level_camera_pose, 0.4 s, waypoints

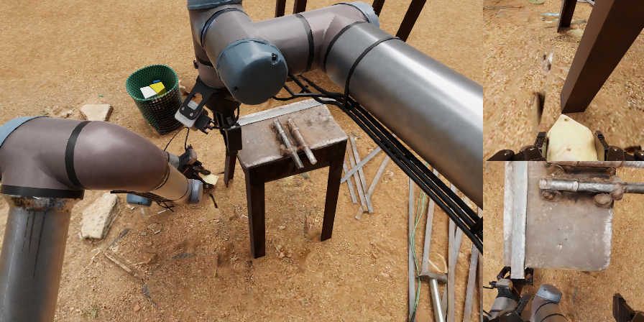R -37 485 408, -1 100 -1, 33 -1 -94, 88. L -124 926 577, 63 76 15, 24 0 -97, 56. Camera 961, 0 81 58, 100 0 0
R491621352499600499533499406088 L469731394563576515524500403056

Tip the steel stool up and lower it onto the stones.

R492628352499600499533499406030 L469732394563576515524500403016
